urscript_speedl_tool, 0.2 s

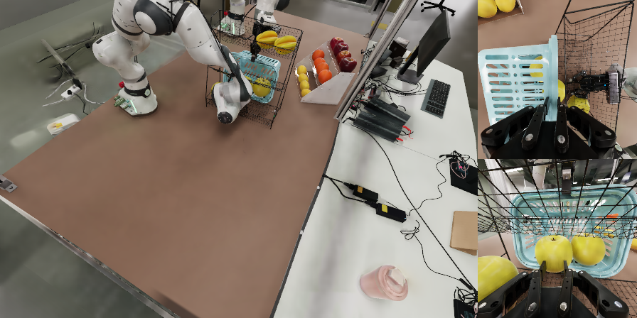R 72 804 1047, 24 29 93, 97 0 -26, 41. L 126 646 1127, -11 97 -22, -41 -25 -88, 22. Camera 877, 6 82 58, 100 -7 0

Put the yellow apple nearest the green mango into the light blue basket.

speedl(in_tool([0.018, 0.013, 0.075, -0.01, 0.10, -0.01]), a=5) # right
rq_move(134) # right
speedl(in_tool([0.000, 0.000, 0.000, 0.00, 0.00, 0.00]), a=5) # left
rq_move(255) # left
